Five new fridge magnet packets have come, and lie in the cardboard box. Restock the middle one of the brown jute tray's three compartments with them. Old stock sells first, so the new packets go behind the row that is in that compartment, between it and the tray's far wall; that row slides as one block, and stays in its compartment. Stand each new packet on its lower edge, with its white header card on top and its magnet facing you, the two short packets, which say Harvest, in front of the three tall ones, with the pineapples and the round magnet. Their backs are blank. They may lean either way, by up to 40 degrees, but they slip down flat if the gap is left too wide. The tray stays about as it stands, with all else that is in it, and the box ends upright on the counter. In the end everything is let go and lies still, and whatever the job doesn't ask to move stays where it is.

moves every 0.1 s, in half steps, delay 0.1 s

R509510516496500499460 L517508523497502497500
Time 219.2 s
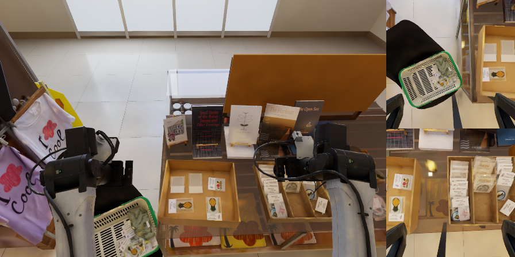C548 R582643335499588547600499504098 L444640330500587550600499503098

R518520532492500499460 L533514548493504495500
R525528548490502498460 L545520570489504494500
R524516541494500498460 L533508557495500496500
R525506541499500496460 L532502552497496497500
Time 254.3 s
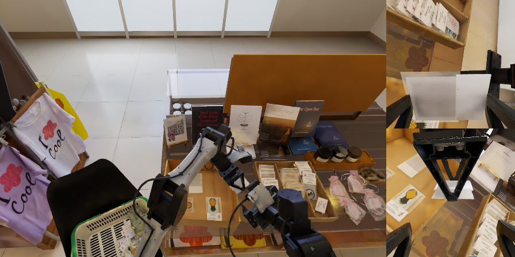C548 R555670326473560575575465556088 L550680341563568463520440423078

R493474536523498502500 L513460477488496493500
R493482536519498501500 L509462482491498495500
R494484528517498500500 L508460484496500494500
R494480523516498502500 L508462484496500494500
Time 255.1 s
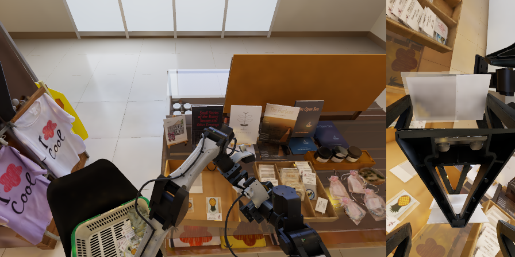C548 R554672331472558576575463555088 L551677339565565460520435426078

R495482519515500501500 L498488499
R496478516515500501500 L497488501
R497474514515500501500 L499488502
R498474512515500501500 L499488502
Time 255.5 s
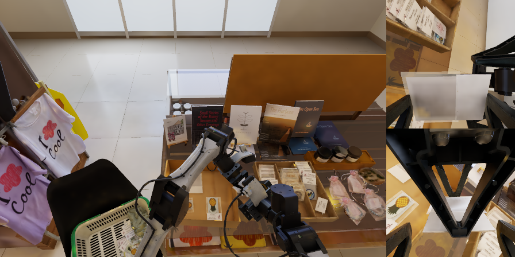C548 R553673333472557577575463555088 L551676339565565460520435427078

R498474510513500500500 L499490502
R499476508513500500500 L497492501
R497476508513500500500 L497492501
R498478506511500500500 L497494501
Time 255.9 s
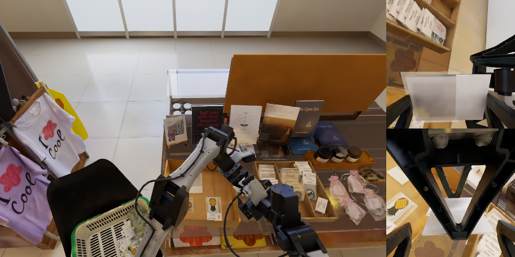C548 R553672333472556578575462554088 L551676339565565460519435426078

R499484504508500501500 L497496501
R501490503
R502494501
hold
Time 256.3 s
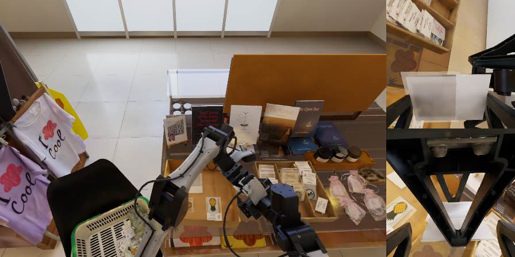C548 R553671334471554579575462554088 L551675339565565461519436426078

hold
hold
R503498499501500498494
R503500499501500498494
R503500499500500500489
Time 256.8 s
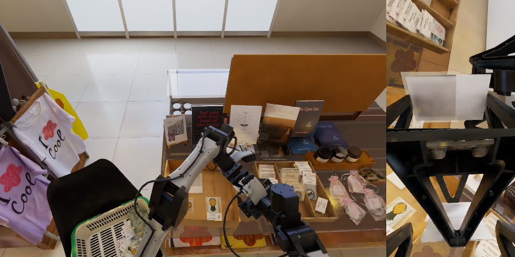C548 R553671334471554579575461554083 L551675339565565461519436426078

R502500501500500500489
R500502500500500500489
R500502500500500500489
R500502500500500500489
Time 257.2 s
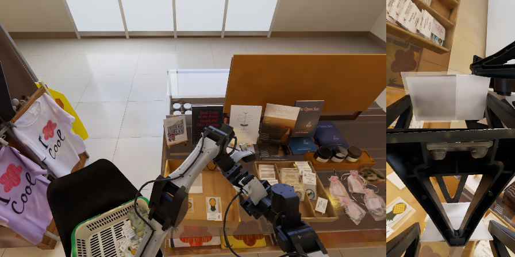C548 R553671334471554579575461553064 L551675339565565461519436426078

R500502500500500500489
R498502499498500499489
R498502499498500499489
R500502500500500500494
